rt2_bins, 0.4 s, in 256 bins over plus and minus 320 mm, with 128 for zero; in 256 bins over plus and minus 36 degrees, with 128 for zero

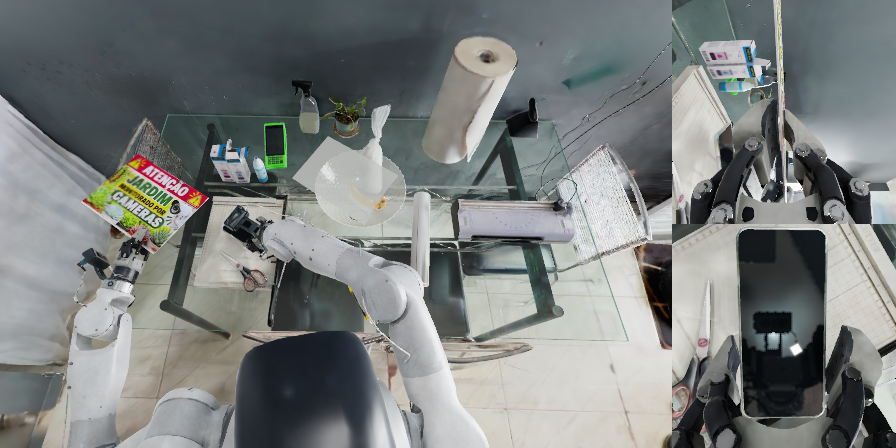R 513 241 101, 37 58 -72, 86 -50 4, 81. L 449 496 249, 100 -9 -2, 2 -1 100, 2. Camera 77 -32 1069, 45 1 -90, 3 -100 0

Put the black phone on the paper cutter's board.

0 126 137 117 128 128 128 174 128 128 128 128 128 128 255
